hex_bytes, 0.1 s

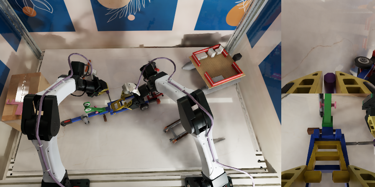R -75 838 410, -85 43 -30, -33 1 94, 47. L -177 861 494, 66 70 25, 67 -71 23, 14. Camera 905, 0 88 48, 100 0 0

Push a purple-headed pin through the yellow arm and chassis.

800800800800800800F8E7DC7FA8017FF7F580CFFF
